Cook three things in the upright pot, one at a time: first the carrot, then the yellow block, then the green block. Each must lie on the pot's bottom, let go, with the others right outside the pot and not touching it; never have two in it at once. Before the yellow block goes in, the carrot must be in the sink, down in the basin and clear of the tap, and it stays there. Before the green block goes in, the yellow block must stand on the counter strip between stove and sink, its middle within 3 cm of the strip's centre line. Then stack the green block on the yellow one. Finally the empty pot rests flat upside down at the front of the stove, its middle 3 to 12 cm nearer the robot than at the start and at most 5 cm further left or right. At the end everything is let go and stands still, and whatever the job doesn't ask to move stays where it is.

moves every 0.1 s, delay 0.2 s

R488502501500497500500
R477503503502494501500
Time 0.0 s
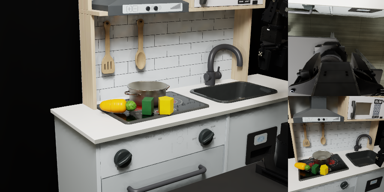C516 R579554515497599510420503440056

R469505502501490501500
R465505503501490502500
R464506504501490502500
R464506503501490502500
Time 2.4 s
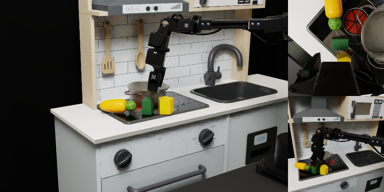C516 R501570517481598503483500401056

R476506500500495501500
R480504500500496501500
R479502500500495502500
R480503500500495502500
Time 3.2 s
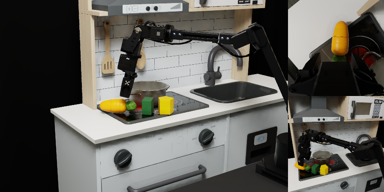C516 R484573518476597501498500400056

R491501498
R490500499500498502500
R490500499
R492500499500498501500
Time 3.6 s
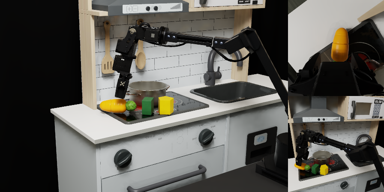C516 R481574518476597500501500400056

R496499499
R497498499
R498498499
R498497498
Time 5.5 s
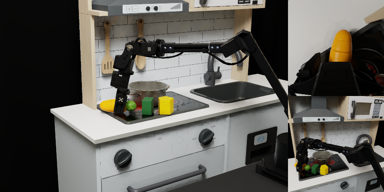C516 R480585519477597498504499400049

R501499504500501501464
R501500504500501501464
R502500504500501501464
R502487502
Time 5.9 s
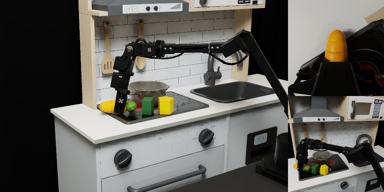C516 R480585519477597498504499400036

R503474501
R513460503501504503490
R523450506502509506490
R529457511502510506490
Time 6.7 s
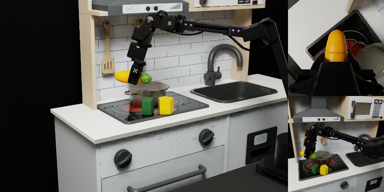C516 R491565524469595502492500400036

R518502528501507504490
R511503518500505502490
R506504516500504502490
R503507516501504503490
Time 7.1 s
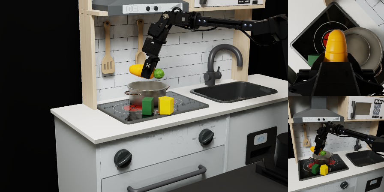C516 R499565536465593507481500402036

R504508516501504503490
R503508513500503502490
R501506510500503501490
R500506509
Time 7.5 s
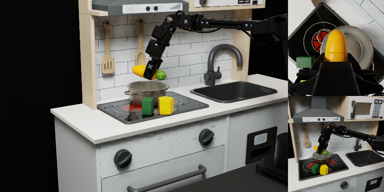C516 R500566541461592509477500403036

R500506508500502501490
R499506507
R499506506500501501490
R499507507500502501490
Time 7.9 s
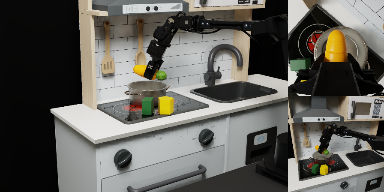C516 R500567544460591511474500403036

R500506506
R500505503
R499503501
hold
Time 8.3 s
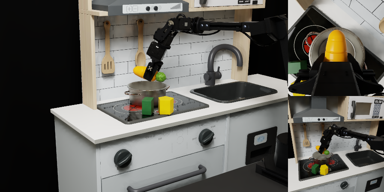C516 R500568546459590512473500404036

R499502500
R499502500
hold
hold
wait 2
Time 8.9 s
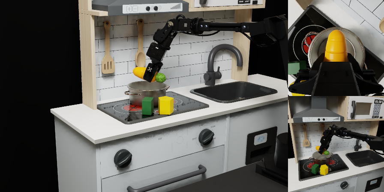C516 R500569546459591511473500404036

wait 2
R497508497499500498490
R494516495498500496490
R495520496499499497490
R497520497
R499521497
R499520498
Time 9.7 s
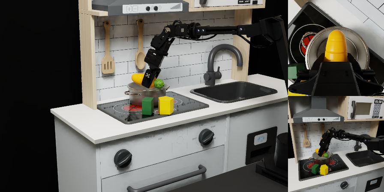C516 R499575546461592510472499404036

R500519498
R499518498
R499511497500499499521
R500505497500499499521
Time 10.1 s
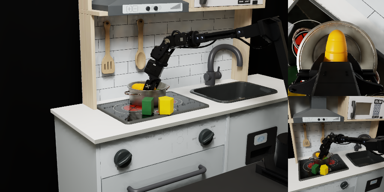C516 R499582546461592511471499404036

R500505497500499499517
R500505497
R500505496
R500504496
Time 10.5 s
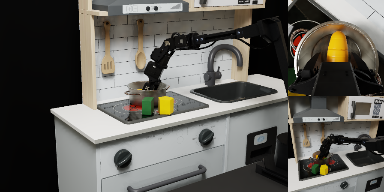C516 R499583546461591512471500404055

R500503496
R501489498499499498500
R502476500
R500468501499499496500
R498464504500500495500
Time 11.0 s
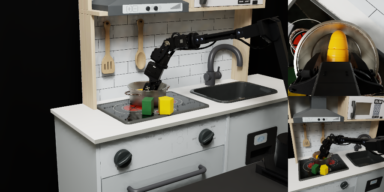C516 R499582545462592510472499404055

R498477504501501497500
R499492503
R501497502
R501495503
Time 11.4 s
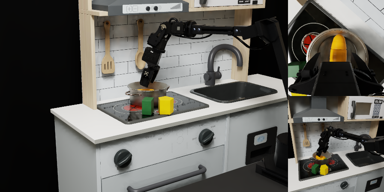C516 R498573545467594508473498404055

R501495503
R501495503
R500496502
R501498501
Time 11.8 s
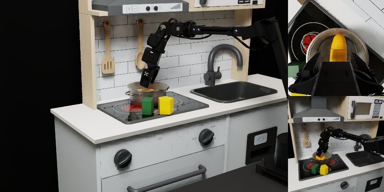C516 R498573545467594508473499404055

hold
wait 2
R500503501502500506500
R500506501504500512500
R501513500503500510500
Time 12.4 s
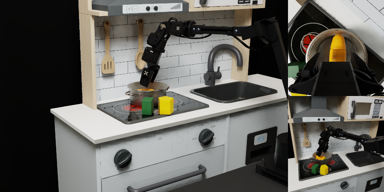C516 R498573546467594509473499404055

R501515499501500507500
R502520500500500504500
R502520500
R501512501499501501460
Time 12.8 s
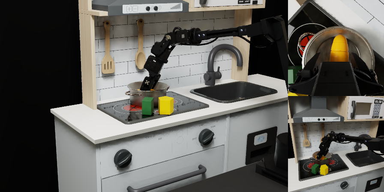C516 R498579545458590512474500404055

R501505500499501500460
R500502500499501501460
R500500500499500501464
R500501501499500501465
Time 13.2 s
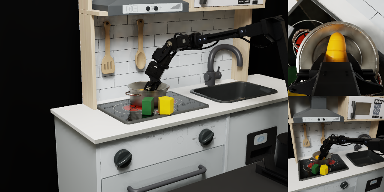C516 R499582545457589512474500404036

R500500500499501501465
R501491500
R500481500
R499471500
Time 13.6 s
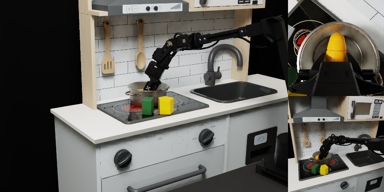C516 R499582545457589512473500404035

R499462501
R499465501
R500473501
R501485500
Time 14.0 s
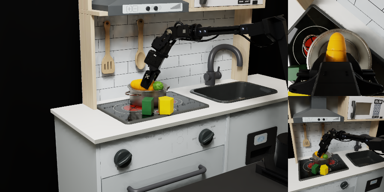C516 R498572545456589510473498404035

R500494500
R501497501
R501497501
R501498501
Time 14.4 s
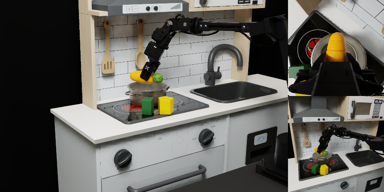C516 R498568545456589510473498404035

R500497500
R500498500
hold
hold
hold
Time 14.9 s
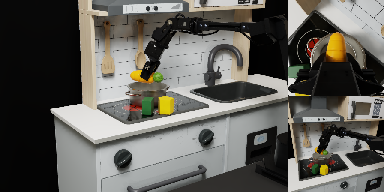C516 R498568545456589511473499404035

hold
R510499505501501500490
R520500510500503500490
R528501515500505500490
R532502517500506500490
R532501516500506501490
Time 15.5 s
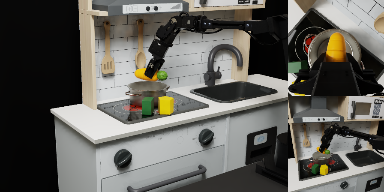C516 R503567547457589513471499404035

R531500517500505501490
R531500517500506501490
R530500516499506502490
R529501516499505502490
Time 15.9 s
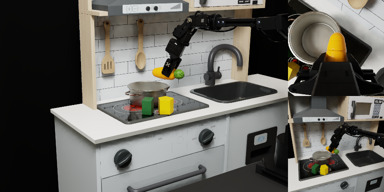C516 R515567554459590516464500407035

R530501517500506501490
R531502517500507501490
R531501516499506501490
R530501516499506501490
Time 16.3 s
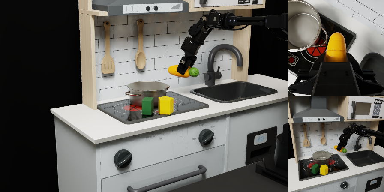C516 R529567561460590519457500410035

R531502516499506501490
R531504516500506501490
R531506516499506501490
R530509515499506501490
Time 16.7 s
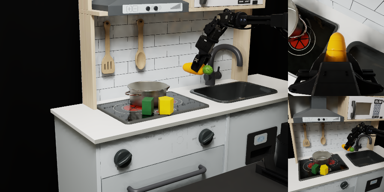C516 R539566567461589523451501413035

R530512515499507501490
R529516514498506501490
R527519515499506501490
R526522514499506501490
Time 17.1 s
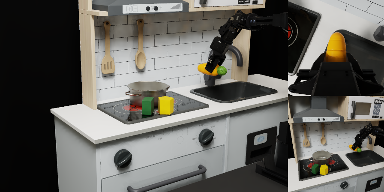C516 R551568573463589525445501417035

R525525513498506501490
R523527512499507502490
R521529511499507501490
R516533507498504501490
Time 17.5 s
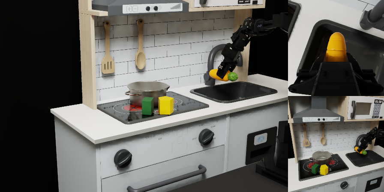C516 R562576579464589529438501421035

R510535504
R505525501
R502521500
R500521501
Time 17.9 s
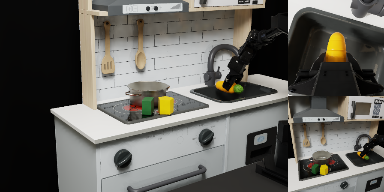C516 R566587581465589529436499423035

R500523499
R501520499
R500516499
R500514499
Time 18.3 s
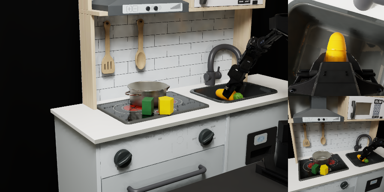C516 R566592582465589529436500423035

R501513499
R500512499
R500511500
R501512500
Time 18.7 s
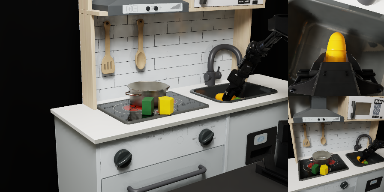C516 R566596582464589529436500423035

R500510499
R501507498499501500521
R501505499500501500521
R501505500500501501518
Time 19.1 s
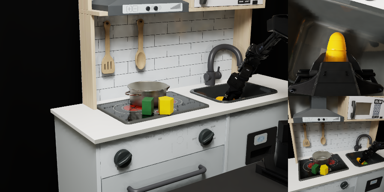C516 R566598582464589529436499423036

R501504499
R500504498
R501503499
R501502500
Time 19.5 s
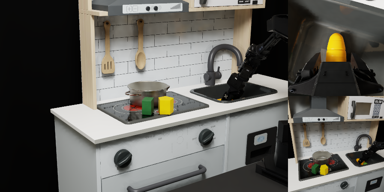C516 R566599582464589529436499423055

hold
hold
hold
hold
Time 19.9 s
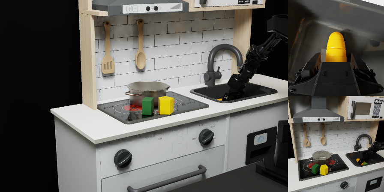C516 R566599582464589529435499424055

R500487500
R498475499
R496459496500499499500
R493444495501497499500
R486450489502494499500
R479462482502491498500
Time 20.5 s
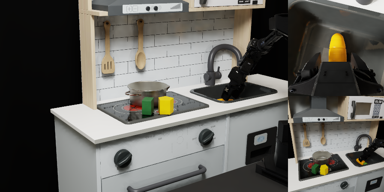C516 R566587580464589527435496424055

R476472477501491498500
R476476478502492499500
R476481477501492499500
R476484475500492498500
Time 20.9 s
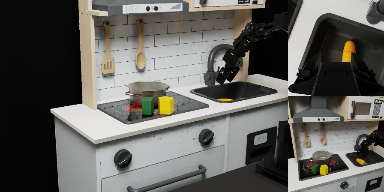C516 R559577574462589525442498419055

R476488473500492498500
R475491472500491498500
R475494472500491498500
R475495472500491498500
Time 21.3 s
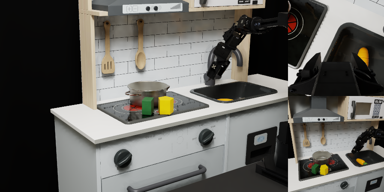C516 R550571565460589522449499414055

R475497472500492498500
R475498472500492498500
R475498472500491499500
R475499472500491499500
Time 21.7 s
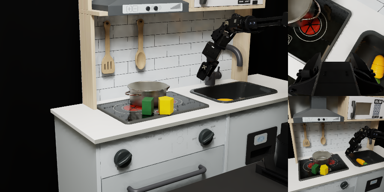C516 R539570554459590517459499409055

R476499473501492498500
R476500472501492498500
R475501472500492499500
R475501473501492499500
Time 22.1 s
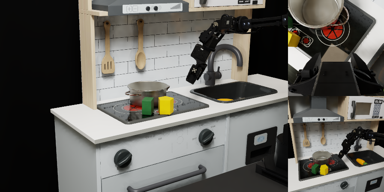C516 R529570543459591511469498405055

R476502473501492498500
R477503474501492498500
R484501483501494499500
R487502486501495499500
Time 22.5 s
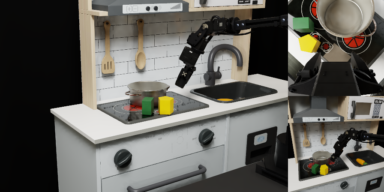C516 R522570534459591508477498403055

R486501487501496500500
R485501487502496500500
R488500490502497500500
R491500491501497500500
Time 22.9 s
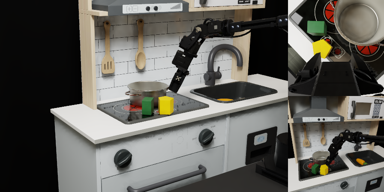C516 R517572528459591505483498402055

R492499493
R492499494502498500500
R493499495502497499500
R493499494
